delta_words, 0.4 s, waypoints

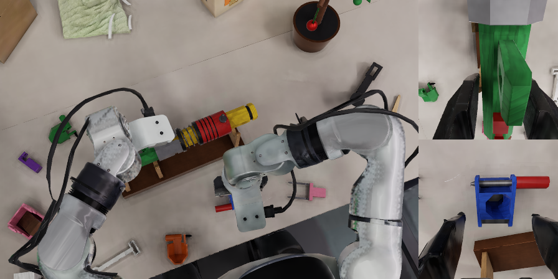R 57 864 175, 1 100 -1, -98 1 -19, 59. L -141 812 212, 0 100 0, 39 0 -92, 30. Camera 940, 0 96 30, 100 0 0

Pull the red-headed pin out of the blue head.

R away 1 tipaway 0 L down 2 near 1 ccw 1 tipleft 1 close 30
